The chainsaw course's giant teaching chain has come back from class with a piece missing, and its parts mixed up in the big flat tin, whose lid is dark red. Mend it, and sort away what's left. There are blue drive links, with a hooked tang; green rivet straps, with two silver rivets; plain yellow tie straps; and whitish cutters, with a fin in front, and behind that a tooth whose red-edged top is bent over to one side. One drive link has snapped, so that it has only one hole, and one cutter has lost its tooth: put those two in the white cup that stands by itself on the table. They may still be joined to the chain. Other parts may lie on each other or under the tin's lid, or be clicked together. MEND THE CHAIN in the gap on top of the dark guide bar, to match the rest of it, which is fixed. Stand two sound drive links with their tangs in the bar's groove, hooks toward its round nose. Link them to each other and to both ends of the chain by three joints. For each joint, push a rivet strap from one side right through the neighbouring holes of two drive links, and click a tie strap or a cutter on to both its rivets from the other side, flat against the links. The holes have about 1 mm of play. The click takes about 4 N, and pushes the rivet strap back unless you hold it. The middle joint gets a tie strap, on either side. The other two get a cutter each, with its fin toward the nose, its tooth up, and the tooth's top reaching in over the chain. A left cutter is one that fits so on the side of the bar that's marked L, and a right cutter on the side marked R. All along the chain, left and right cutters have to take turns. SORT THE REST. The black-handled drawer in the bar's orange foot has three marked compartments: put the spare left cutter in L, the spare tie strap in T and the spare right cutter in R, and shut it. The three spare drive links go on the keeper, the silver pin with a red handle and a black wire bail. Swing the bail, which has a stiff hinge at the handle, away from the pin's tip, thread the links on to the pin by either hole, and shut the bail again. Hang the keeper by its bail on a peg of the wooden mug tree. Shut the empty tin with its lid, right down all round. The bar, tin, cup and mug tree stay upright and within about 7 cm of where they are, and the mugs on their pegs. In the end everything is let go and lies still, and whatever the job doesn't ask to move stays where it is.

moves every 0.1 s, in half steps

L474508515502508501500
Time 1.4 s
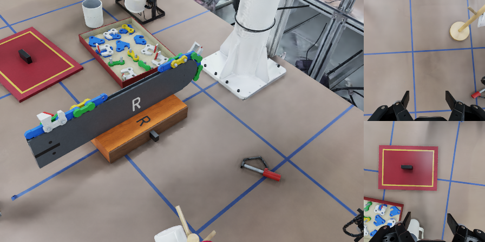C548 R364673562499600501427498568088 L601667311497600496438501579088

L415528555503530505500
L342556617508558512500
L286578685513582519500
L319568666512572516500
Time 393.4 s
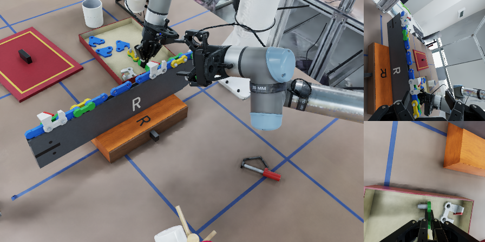C548 R471721512478595477435469431008 L498652442424539552484411544086

R514450512 L511468488544472480500
R515446513 L512464486548470478500
R515444513 L512462486551468478500
R515442513 L512462486552468479500
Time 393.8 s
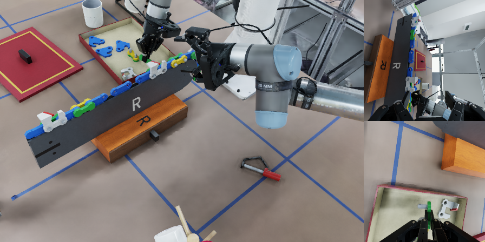C548 R472715514478595477435469431008 L499648440421536550472407523086

R515442513 L512462486554468478500
R512456511 L511466488548472481500
R509470505 L509470489543476484500
R506482502 L508474491537480488500
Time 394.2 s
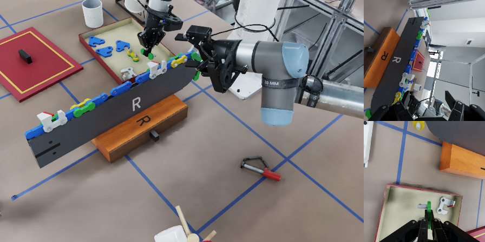C548 R474710515478595477435469431008 L500643439418533547463407500086

R504490501 L507478492532484488500
R503494500 L507482492528486490500
R503496500 L505484494525488490500
L505486494522490493500
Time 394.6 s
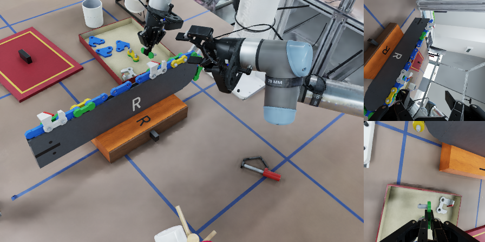C548 R474709515478595477435469431008 L501641438417531546459410486086

L505486494519490493500
L504488495518490495500
L504488495517492493500
L503490497514492496500
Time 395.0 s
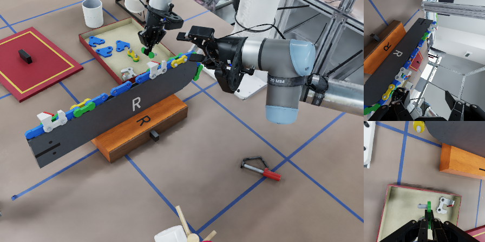C548 R474709515478595477435469431008 L502640437416529545458412478086

L503492497512494495500
L503492497511494496500
L503492497511494496500
L503492497511494496500
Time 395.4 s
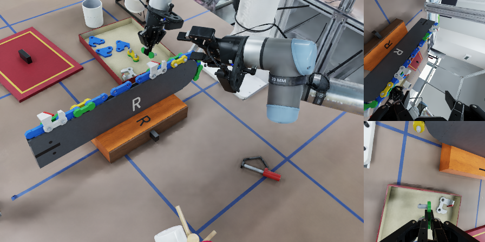C548 R474709515478595477435469431008 L502639437415529544457414472086

L503492497511494496500
L503492497511494496500
L503492497511494496500
L503492497511494496500
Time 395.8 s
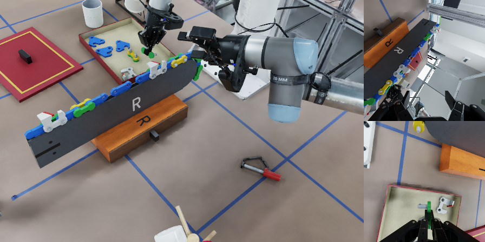C548 R474709515478595477435469431008 L502638437414528543456416467086

L503494497511494496500
L503494497512494495500
L501496498508496497500
L501496498507498498500
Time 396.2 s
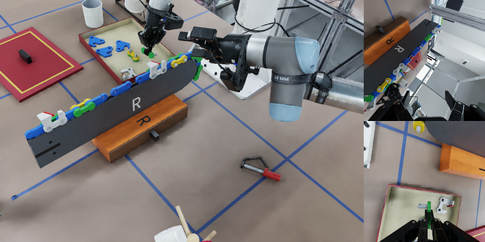C548 R474709515478595477435469431008 L502637436414527542456418463086

hold
hold
hold
hold
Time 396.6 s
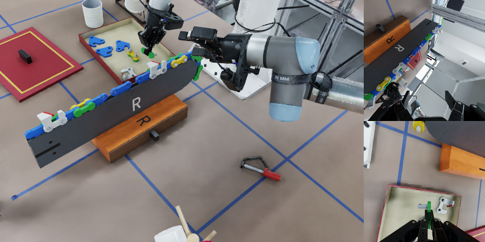C548 R474709515478595477435469431008 L503636437414527543456419461086

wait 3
R501496496497496500492
R506488484496490499492
R510472467493480499492
R516454445491468498492
